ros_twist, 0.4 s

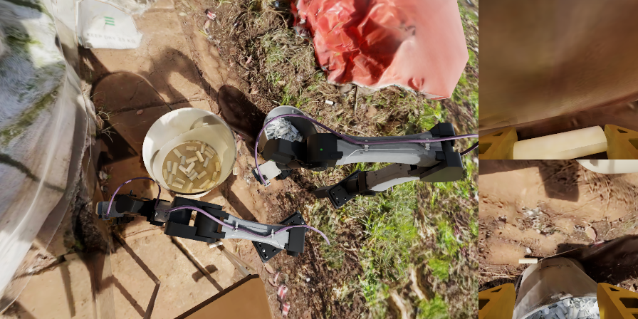R 243 117 315, 19 8 -98, 97 13 20, 54. L 382 674 76, 40 75 -52, 90 -43 8, 58. Camera 218 422 930, 13 -33 -93, -48 -85 24

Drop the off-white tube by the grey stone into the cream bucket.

right_twist: {linear: {x: -0.039, y: -0.064, z: -0.121}, angular: {x: -0.34, y: -0.03, z: 0.40}}
right_gripper: {position: 0.054}
left_twist: {linear: {x: -0.038, y: -0.045, z: 0.107}, angular: {x: -0.10, y: -0.05, z: -0.05}}
left_gripper: {position: 0.017}
